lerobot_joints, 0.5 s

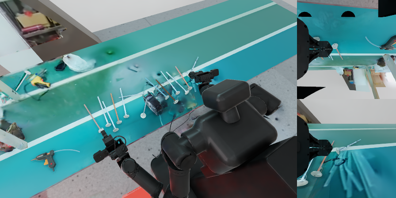R joints 4 -4 1 -122 -80 -16 -68, 496 -304 83, 71 -20 -67, -67 8 -73, 0. L joints 29 11 41 -125 116 18 44, 376 502 79, 80 14 -58, 59 0 81, 0. Camera -60 403 1057, 45 -25 -85, -48 -88 0
{"right_j1.pos": 4.2, "right_j2.pos": -4.5, "right_j3.pos": 1.4, "right_j4.pos": -121.9, "right_j5.pos": -80.4, "right_j6.pos": -15.6, "right_j7.pos": -67.5, "right_grip.pos": 0, "left_j1.pos": 29.4, "left_j2.pos": 10.6, "left_j3.pos": 41.3, "left_j4.pos": -124.9, "left_j5.pos": 116.1, "left_j6.pos": 17.6, "left_j7.pos": 44.4, "left_grip.pos": 0}

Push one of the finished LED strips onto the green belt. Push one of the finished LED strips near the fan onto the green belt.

{"right_j1.pos": 1.6, "right_j2.pos": -4.1, "right_j3.pos": 6.6, "right_j4.pos": -118.8, "right_j5.pos": -77.7, "right_j6.pos": -26.7, "right_j7.pos": -67.8, "right_grip.pos": 0, "left_j1.pos": 28.3, "left_j2.pos": 16.4, "left_j3.pos": 38.1, "left_j4.pos": -125.4, "left_j5.pos": 121.1, "left_j6.pos": 8.4, "left_j7.pos": 52.5, "left_grip.pos": 0}
